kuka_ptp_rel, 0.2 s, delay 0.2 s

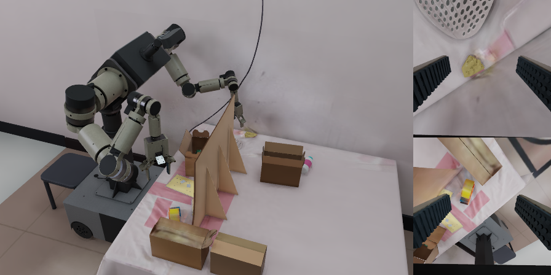R joints -148 -61 47 105 88 -132 -65, 329 -438 382, -1 -1 -100, -69 -72 2, 76. L joints 2 106 55 70 49 -89 -26, 415 459 121, 5 31 -95, -79 59 15, 76. Camera 886 -1413 1325, -28 78 -56, 94 34 0

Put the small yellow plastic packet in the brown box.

L: PTP_REL {A1 -1.81, A2 -0.84, A3 -4.99, A4 -7.37, A5 4.84, A6 7.61, A7 -8.58}
L: GRIP(75.2)
